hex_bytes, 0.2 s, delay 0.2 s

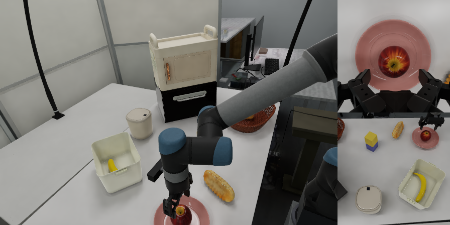R -25 643 433, 1 100 0, 54 0 84, 85. Camera 758, -5 53 85, 100 10 0

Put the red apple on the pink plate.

7FB8087FC801807800000
